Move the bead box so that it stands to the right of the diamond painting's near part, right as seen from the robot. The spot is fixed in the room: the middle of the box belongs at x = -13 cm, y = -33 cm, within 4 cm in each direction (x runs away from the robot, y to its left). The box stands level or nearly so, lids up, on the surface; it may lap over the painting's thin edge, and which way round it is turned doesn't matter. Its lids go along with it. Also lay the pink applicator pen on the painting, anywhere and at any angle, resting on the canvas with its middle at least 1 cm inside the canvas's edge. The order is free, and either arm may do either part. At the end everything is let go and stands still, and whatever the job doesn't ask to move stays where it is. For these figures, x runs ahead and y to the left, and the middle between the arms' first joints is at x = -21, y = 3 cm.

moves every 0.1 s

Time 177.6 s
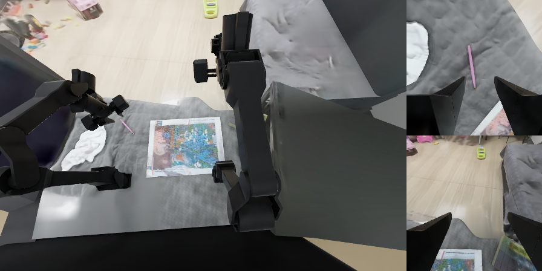C572 R520591339495564576600498508086 L403646314499600510576494564043

L498534491486488497500
L499524493490492498500
L499511497495496499500
L500504499
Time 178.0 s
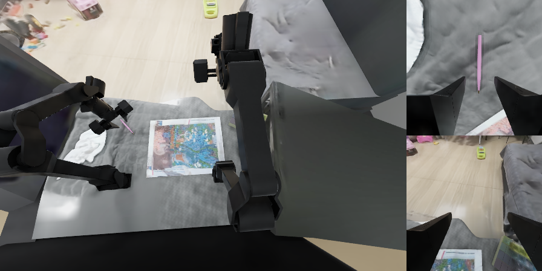C572 R520591339495564576600498508086 L402654312501600498570501572043

hold
hold
hold
L499501501500500500483
L499503501500500500483
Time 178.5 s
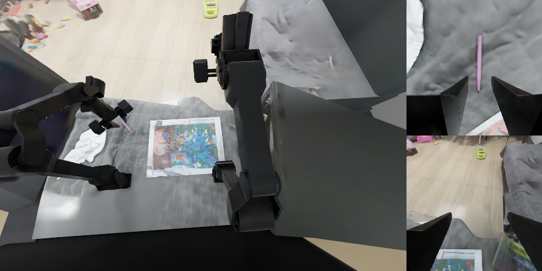C572 R520591339495564576600498508086 L402654312501600498569501572025

L499504501500500500493
L499505501500500500509
L500503501
L500503500
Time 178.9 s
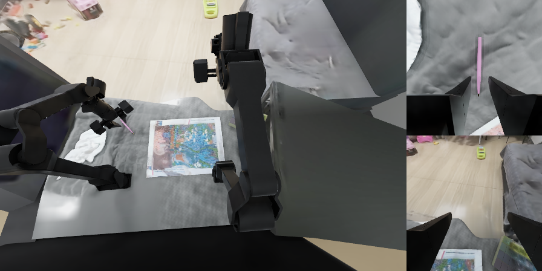C572 R520591339495564576600498508086 L402656312501600498569501572025

L500504501
L499505501
L499505501
L499503501
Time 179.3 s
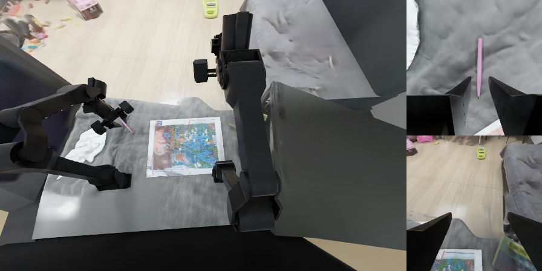C572 R520591339495564576600498508086 L401657313501600498569501572025

L499503501
L500504501
L500504501
L499504501
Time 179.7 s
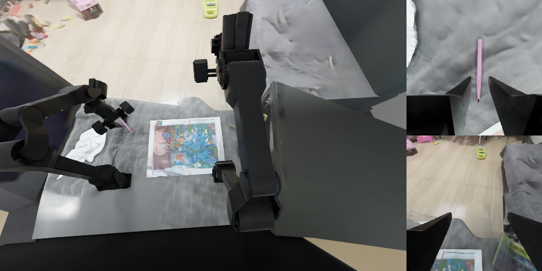C572 R520591339495564576600498508086 L401659313501600498569501572025

L499503500
L500503501
L500504501
L499505501
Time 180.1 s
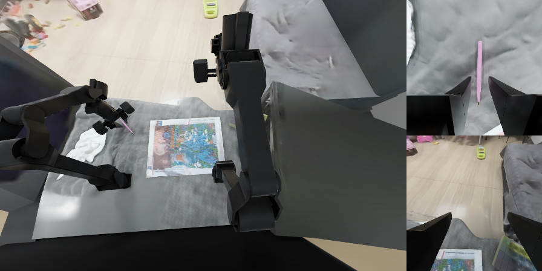C572 R520591339495564576600498508086 L401660313501600498569501572025

L499505500
L500503500
L500503500500500500496
L500504500
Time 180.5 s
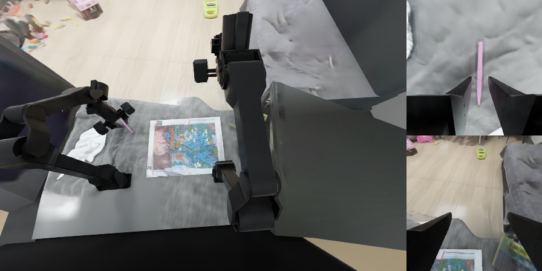C572 R520591339495564576600498508086 L401661314501600498569501572024

L500505500
L500504500
L500504500
L500504500
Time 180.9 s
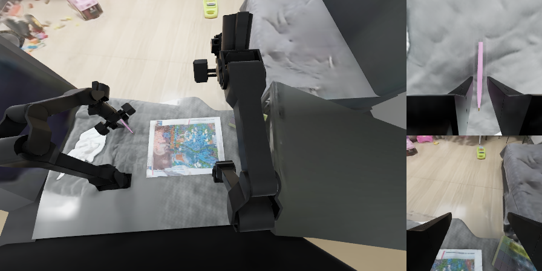C572 R520591339495564576600498508086 L400663314501600498569501572021

L500503500500500500480
L500502499500500500480
L500501500500500500494
L501500499
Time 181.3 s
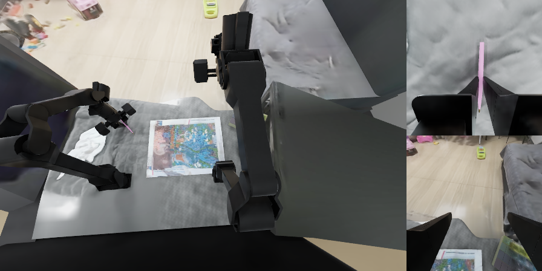C572 R520591339495564576600498508086 L400664314501600498569501572005

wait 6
L502491499
L504482499
L518470496500501500496
L532464492500503500496
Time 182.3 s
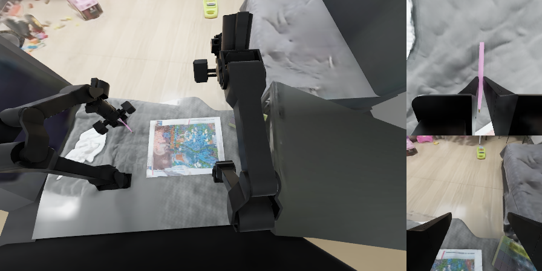C572 R520591339495564576600498508086 L405656312501600498571501571005

L549475486500507500496
L559488482500510500496
L565497481501512500496
L565497481501511500496
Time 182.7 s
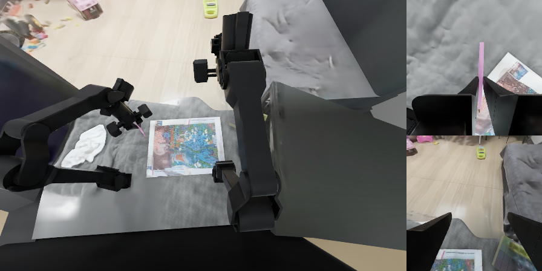C572 R520591339495564576600498508086 L429651305500600497580502560005

L563503481500510500496
L560508483500509500496
L539521489501506500496
L519531495
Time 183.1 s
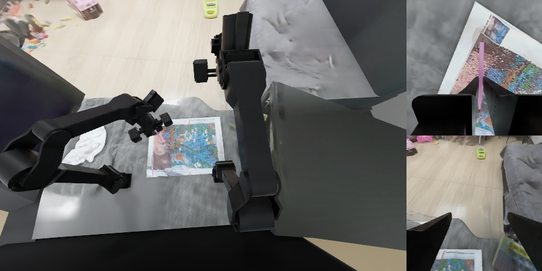C572 R520591339495564576600498508086 L448656299500600497586502552005

L505527499
L502516500
L501506502
L501502501
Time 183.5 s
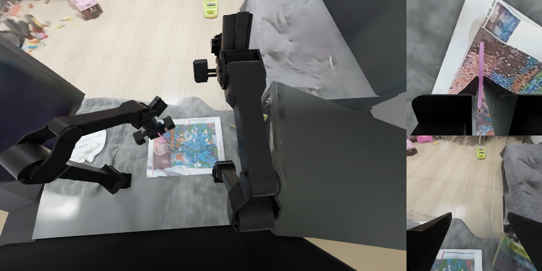C572 R520591339495564576600498508086 L449663298499600497586502551005

hold
hold
hold
R506506501497499496460 L500499501500500500526
R512511501494499492460 L500499501500499500526
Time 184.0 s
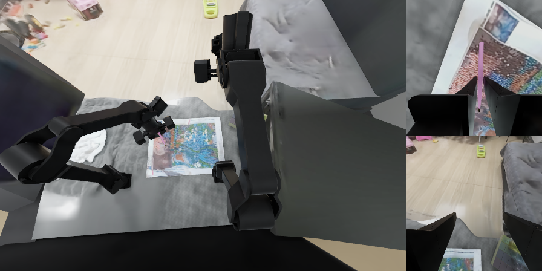C572 R521593339496567575600496509061 L449662299499600498586502551019

R523521502489497484460 L500492500500499500522
R532529503484495479460 L500485500
R540537503478492476471 L498471500500501500500
R543540503475490476483 L496461500500502500500
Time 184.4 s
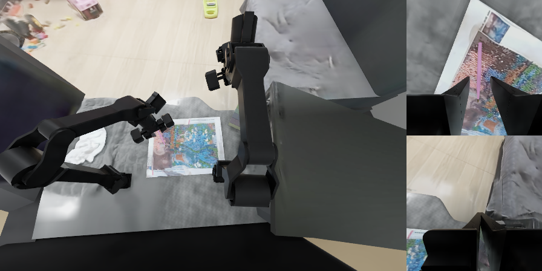C572 R534605340511582556594472522000 L449655299500600498586502552030

R544542503472487478500 L491457500
R543542504471485480500 L486458499
R542542503470483484500 L486469500500499500500
R540542503470481486500 L489479500
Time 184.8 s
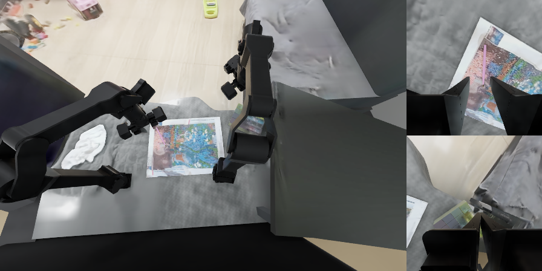C572 R551622341525594523577466555000 L444640299499600497586502551030

R539543503469480490500 L494491500
R538543503469479493500 L498496500
R533539502472480497500
R529535502474481499500
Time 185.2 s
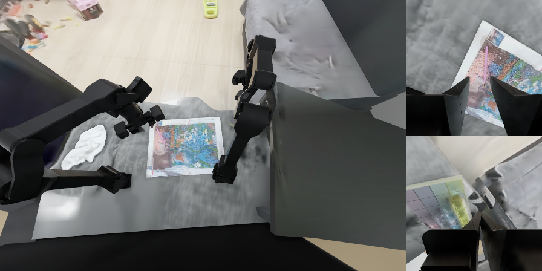C572 R566639342530595491555490583000 L443639299499600497586502552030

R520525502481486500500
R513516501488491501500
R506507501495496500500
R502502501
